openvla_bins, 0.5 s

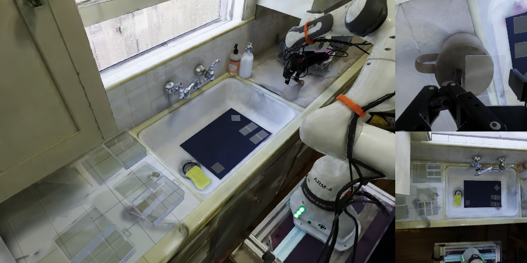R 482 -261 1291, -1 69 73, -87 35 -34, 62. Camera 868, 0 -69 -73

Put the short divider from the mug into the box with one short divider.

115 113 101 132 134 121 178
